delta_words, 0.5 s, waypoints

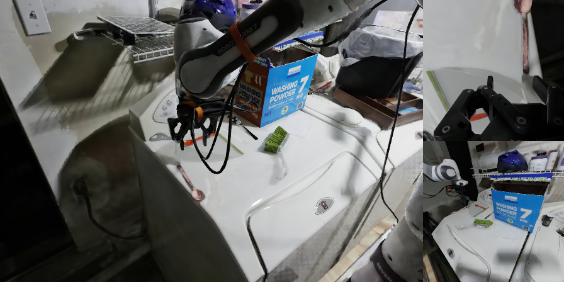R -40 456 625, 1 100 -1, -94 1 -33, 62. Camera 539, 2 57 82, 100 -3 0

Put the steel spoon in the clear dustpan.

R left 4 down 5 near 59 tipaway 1 ccw 5 tipleft 1 close 1
